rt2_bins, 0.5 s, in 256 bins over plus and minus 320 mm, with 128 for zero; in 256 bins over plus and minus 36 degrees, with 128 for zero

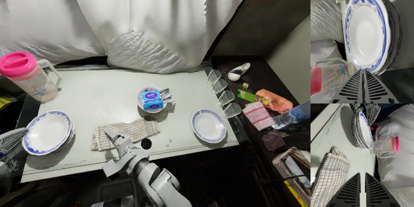R 428 -26 130, 73 50 -47, 43 20 88, 14. L 503 338 71, 79 -37 -49, -45 21 -87, 3. Base. Camera 222 -117 729, 47 -21 -86, -18 -97 14

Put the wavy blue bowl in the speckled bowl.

0 117 182 125 94 131 187 223 128 128 128 128 128 128 248 128 128 128
